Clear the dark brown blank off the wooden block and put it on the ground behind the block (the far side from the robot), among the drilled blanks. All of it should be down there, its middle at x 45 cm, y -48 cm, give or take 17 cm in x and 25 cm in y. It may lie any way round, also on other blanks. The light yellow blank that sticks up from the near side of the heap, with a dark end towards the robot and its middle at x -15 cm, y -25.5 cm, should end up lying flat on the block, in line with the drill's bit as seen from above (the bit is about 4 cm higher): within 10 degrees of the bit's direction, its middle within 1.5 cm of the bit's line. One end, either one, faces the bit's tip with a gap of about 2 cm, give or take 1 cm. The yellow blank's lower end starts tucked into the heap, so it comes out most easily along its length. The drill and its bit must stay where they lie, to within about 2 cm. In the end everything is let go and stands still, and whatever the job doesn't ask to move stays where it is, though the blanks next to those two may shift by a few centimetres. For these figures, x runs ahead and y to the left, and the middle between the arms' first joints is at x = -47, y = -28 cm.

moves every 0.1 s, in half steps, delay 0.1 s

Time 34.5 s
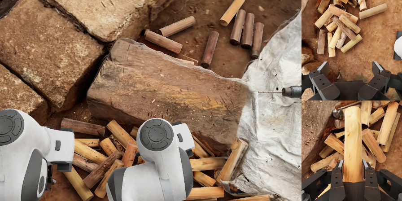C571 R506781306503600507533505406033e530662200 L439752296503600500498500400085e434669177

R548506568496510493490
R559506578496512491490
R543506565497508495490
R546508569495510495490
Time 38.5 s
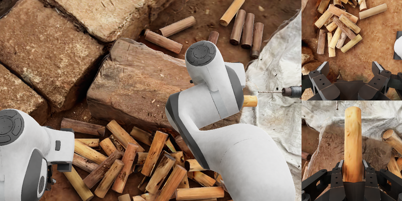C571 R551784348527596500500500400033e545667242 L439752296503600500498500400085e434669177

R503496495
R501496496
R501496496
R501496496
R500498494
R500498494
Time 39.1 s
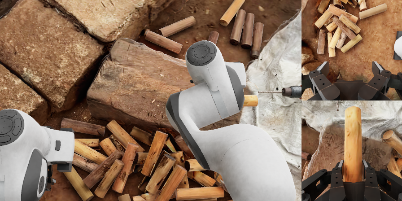C571 R552783348527596500501500400033e545667242 L439752296503600500498500400085e434669177

R499500494
R499502494
R499502496
hold
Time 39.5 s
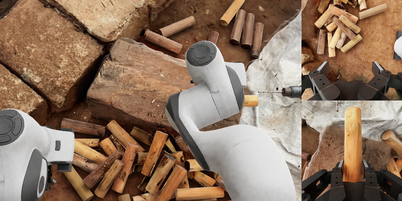C571 R552783347528596500501500400033e544667242 L439752296503600500498500400085e434669177

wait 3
R497514513500498500490
R494528526500494500490
R493548537500490498490
R491562546500488498490
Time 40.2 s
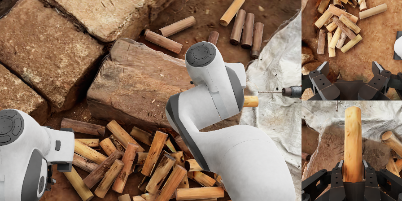C571 R552784347528596500502500400033e545667242 L439752296503600500498500400085e434669177

R489562548500490500490
R491562548
R495554545
R496548542
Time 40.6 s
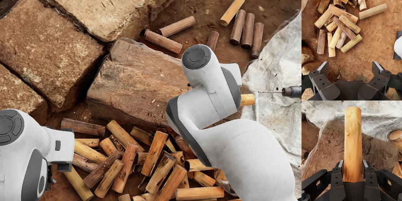C571 R551792350528596501509498400033e546670247 L439752296503600500498500400085e434669177

R497536538
R498534533504504499490
R498532532504506499490
R497532530504506499490
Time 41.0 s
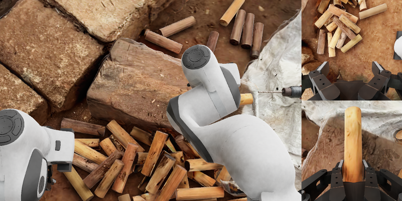C571 R551795351528596501509498400033e547672250 L439752296503600500498500400085e434669177

R497534528504504499490
R497536528504504501490
R499534527504504501490
R499528527504506499490
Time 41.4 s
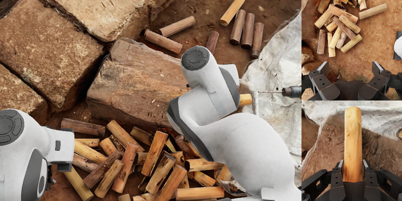C571 R551798351528596501509498400033e548673252 L439752296503600500498500400085e434669177

R498522525504506499490
R498518525504504499490
R498516525504504499490
R498514525504504499490
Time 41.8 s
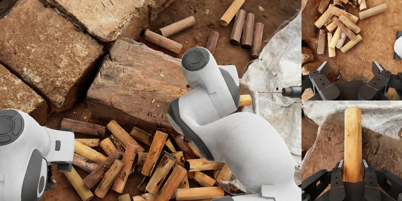C571 R551799352528596501509498400033e548673253 L439752296503600500498500400085e434669177

R497514521
R498512515
R500508508
R499504504
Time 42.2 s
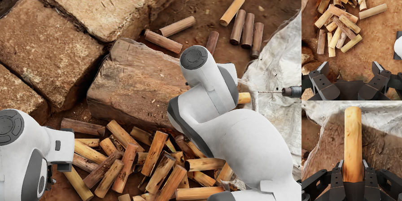C571 R550800354529596502507500400033e548674255 L439752296503600500498500400085e434669177

R500504500
R500504498
R500504498
R500504498500500500525
R500504498500500500525
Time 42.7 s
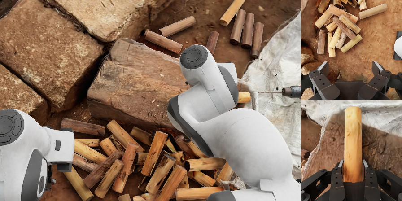C571 R550800355529596502507500400033e548675255 L439752296503600500498500400085e434669177

R500504498500500500525
R500502498500500500517
R502496500500500500508
R501492498
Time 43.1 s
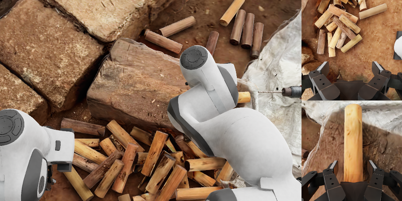C571 R550801355528596502507500400058e548675256 L439752296503600500498500400085e434669177

R501492498
R501492498
R501494496
R501494496
R501494496
R501494496
R497472495
R492452494
R484412494
R475382490
